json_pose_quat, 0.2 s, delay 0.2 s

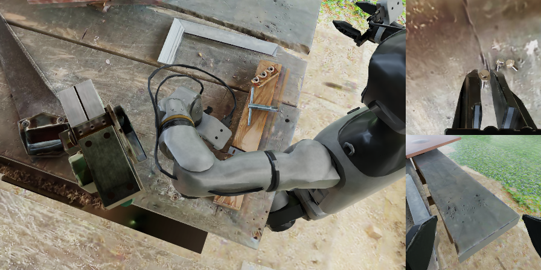R 302 -210 145, 92 26 -29, 26 -96 -2, 82. L 206 249 52, -10 -6 -99, -52 85 1, 11. Camera -51 355 828, 31 -15 -94, -44 -90 0
{"right": {"position": [0.302, -0.210, 0.145], "rotation": [0.087, -0.797, -0.101, -0.589], "gripper": 0.082}, "left": {"position": [0.206, 0.249, 0.052], "rotation": [0.057, 0.272, -0.961, 0.013], "gripper": 0.011}}

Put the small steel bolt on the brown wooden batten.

{"left": {"position": [0.112, 0.207, 0.057], "rotation": [0.117, 0.268, -0.956, 0.033], "gripper": 0.000}}
